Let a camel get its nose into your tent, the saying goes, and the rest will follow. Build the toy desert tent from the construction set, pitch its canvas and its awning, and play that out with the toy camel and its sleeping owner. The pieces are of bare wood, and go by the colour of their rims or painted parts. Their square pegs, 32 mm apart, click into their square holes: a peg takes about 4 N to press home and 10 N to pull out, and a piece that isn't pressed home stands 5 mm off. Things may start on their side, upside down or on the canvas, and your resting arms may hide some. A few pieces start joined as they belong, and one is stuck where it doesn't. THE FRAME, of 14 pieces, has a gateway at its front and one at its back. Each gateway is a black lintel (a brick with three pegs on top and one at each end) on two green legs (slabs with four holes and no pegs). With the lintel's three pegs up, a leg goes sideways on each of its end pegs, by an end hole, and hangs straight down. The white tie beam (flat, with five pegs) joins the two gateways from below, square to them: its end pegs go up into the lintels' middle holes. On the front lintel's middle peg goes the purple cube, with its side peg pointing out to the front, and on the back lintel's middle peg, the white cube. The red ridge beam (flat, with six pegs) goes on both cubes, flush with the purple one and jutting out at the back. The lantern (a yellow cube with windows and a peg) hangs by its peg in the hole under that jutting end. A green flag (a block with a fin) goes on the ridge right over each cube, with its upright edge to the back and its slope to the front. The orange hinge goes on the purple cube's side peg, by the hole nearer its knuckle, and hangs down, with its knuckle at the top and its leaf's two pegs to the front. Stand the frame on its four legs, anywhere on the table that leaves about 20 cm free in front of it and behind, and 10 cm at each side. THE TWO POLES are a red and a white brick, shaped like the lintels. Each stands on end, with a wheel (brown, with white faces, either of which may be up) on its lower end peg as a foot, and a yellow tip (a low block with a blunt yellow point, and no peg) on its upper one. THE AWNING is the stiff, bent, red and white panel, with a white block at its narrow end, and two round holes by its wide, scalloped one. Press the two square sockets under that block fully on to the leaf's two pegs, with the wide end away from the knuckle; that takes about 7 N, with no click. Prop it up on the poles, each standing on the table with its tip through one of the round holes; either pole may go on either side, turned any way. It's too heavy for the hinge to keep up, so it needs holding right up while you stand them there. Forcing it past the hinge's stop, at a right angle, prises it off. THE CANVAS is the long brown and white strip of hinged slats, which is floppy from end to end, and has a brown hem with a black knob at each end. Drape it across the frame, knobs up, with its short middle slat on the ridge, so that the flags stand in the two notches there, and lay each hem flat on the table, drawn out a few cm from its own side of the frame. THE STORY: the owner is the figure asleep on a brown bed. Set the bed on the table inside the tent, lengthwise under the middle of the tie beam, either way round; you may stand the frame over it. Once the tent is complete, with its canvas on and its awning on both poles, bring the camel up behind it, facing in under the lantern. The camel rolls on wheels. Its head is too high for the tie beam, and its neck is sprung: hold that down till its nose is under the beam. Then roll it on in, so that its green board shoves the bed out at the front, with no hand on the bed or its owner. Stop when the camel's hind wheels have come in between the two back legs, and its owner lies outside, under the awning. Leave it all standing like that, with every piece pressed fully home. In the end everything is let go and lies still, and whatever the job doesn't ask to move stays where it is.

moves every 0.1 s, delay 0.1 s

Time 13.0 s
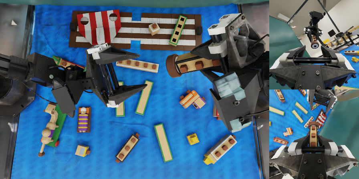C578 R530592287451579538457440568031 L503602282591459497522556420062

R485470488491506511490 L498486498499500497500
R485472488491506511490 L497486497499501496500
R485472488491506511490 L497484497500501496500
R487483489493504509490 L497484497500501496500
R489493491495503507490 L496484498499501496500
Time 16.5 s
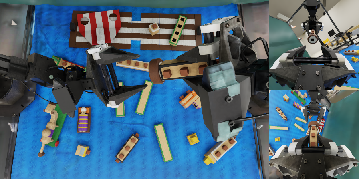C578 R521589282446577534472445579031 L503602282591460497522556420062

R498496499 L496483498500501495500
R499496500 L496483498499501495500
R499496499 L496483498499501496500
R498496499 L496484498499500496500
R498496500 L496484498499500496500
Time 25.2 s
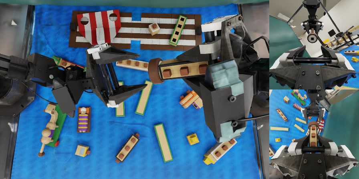C578 R521587281445576534472445579031 L503602282591459497523556420062

L496484498500501496500
L496484498499501496500
L496485498499501496500
L496485498499500496500
L496484498499500496500
L496484498499501496500
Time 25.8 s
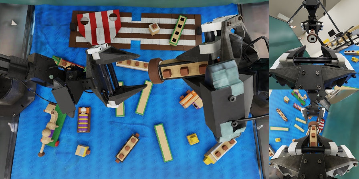C578 R521587281445576534472445579031 L503602282591459497523556420062

L496485497500501496500
L496484498500501496500
L496484498499501496500
L496485498499501496500
L496485498499500496500
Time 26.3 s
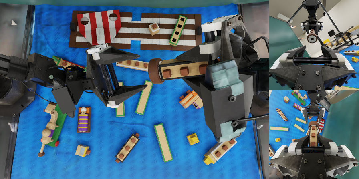C578 R521587281445576534472445579031 L503602282591459497522556420062

L496484498499500496500
L496485498499501496500
L496484497500501496500
L497485497500501496500
L496485498500501496500
L496485498499501496500
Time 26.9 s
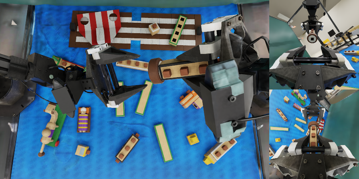C578 R521587281445576534472445579031 L503602282591459496522556420062

L496484498499500496500
L497485498499500496500
L496484498499501496500
L497485497499501496500
L496484498500501496500
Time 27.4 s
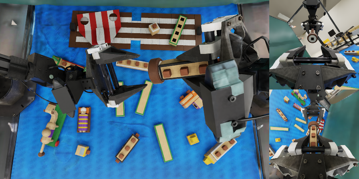C578 R521587281445576534472445579031 L503602282591459497522556420062

L496484498500501496500
L497485498499501496500
L496484497499501496500
L496484498499500496500
L496485499499500496500
L496484498499501496500
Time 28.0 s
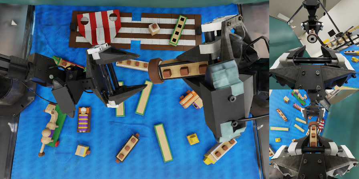C578 R521587281445576534472445579031 L503602282591459497522556420062

L496485498499501496500
L496484498499501496500
L504479496499501496500
L511473494499501495500
L513471495499501495500
L512476495499501496500
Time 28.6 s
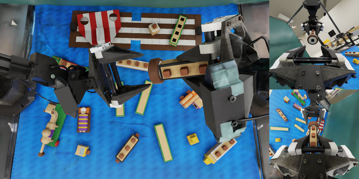C578 R521587281445576534472445579031 L506598281591458497523555420062

L510480496500501497500
L508482497500501497500
L504483497500501496500
L503483498500500496500
L504483498499500496500
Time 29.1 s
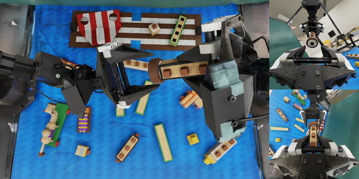C578 R521587281445576534472445579031 L510596281591458496522556420062

L505482498499500497500
L505482498499500497500
L503483498500501497500
L500484498500501496500
L498484498500501496500
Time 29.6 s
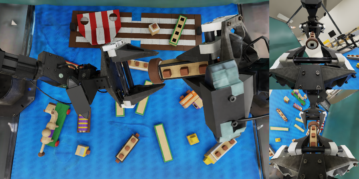C578 R521587281445576534472445579031 L513596281591458496522556420062

L498484499499500496500
L498484498499500496500
L498484499499500496500
L497484499499500496500
L497484498499500496500
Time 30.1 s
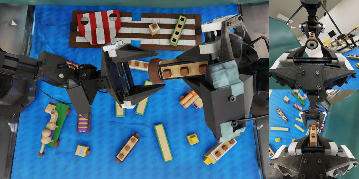C578 R521587281445576534472445579031 L513596281591458497522556420062

L498485498500501496500
L497484498500501496500
L497484498500500496500
L497484499499500496500
L497484498499501496500
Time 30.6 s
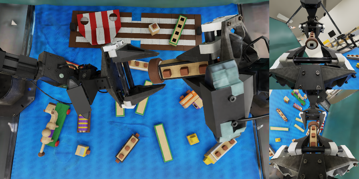C578 R521587281445576534472445579031 L513596281591458497522556420062

L497484498499501496500
L497484498499501496500
L497484498499500496500
L497484498499501496500
L497484498499500496500
L497484498499500496500
L490484500500501496500
L485483500500501495500
L483483500499501495500
L485483501499500496500
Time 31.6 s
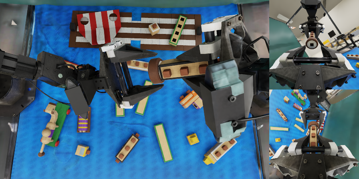C578 R521587281445576534472445579031 L511596281591458496523556420062

L488484502499500496500
L490484501499500496500
L492485501499500496500
L496484500499500496500
L499483500499500497500
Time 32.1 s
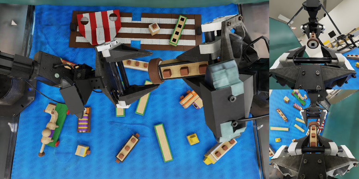C578 R521587281445576534472445579031 L509595281590457496523556420062

L502482501499500497500
L504482500499500496500
L505484500499500496500
L503486501499500497500
L501486500
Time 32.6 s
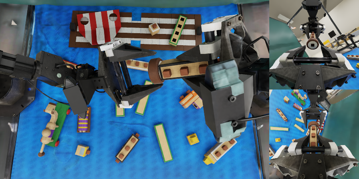C578 R521587281445576534472445579031 L512595281591458496523556420062

L500485500499500497500
L500485500499500497500
L500485501499500496500
L499485501500500496500
L498484500500500496500
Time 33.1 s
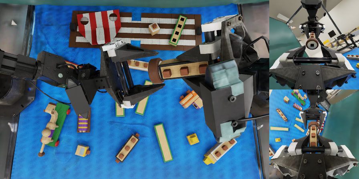C578 R521587281445576534472445579031 L512595281591458496522556420062

L498484501499500496500
L497484501499500496500
L497484500499500496500
L498484500499500496500
L497484501499500496500
L497485501499500496500
L497484501499500496500
L498484501499500496500
L498484500499500496500
L497485500499501497500
L492489500
L488492500
L487493500500500497500
L489492500
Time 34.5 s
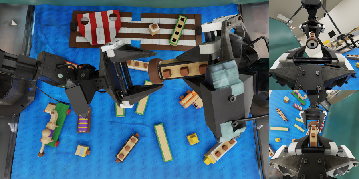C578 R521587281445576534472445579031 L511597281591458496522556420062

L490489499
L492487499
L493486499499500497500
L497481499499500496500
L501478499499500496500
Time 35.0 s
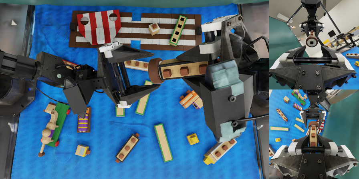C578 R521587281445576534472445579031 L510598281591459497522556420062

L502477499499500496500
L503476499500501495500
L501478498500501495500
L500480499500500495500
L499483499499500496500
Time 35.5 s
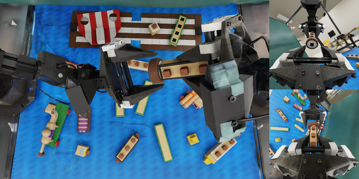C578 R521587281445576534472445579031 L512595281591458496522556420062

L499484500499500497500
L498485500499500497500
L498484499500500496500
L498483499499500496500
L498484499499500496500
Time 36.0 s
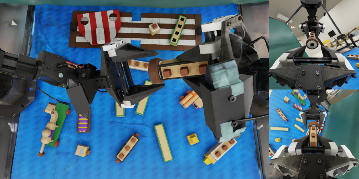C578 R521587281445576534472445579031 L513595281591459496522556420062

L498484498499501496500
L497483498500501496500
L497483499500500496500
L498484499499500496500
L498484499499500496500
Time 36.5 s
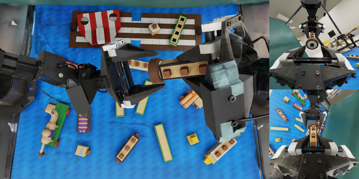C578 R521587281445576534472445579031 L513595281591459496522556420062

L497483499499500496500
L497484499500500496500
L497485499500500496500
L497484498500501496500
L497483498499501496500
L497484498499501496500
L497484499499500496500
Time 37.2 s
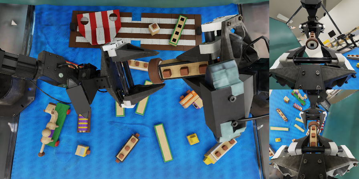C578 R521587281445576534472445579031 L513595281591458496522556420062

L497484499499500496500
L492489499499500497500
L488492499
L487493499
L488491499
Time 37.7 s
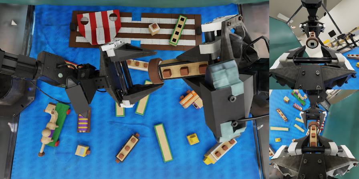C578 R521587281445576534472445579031 L511597281591459497523556420062

L489489498500501497500
L491486498500501497500
L492485498500501496500
L497480498499501495500
L501477498499501495500
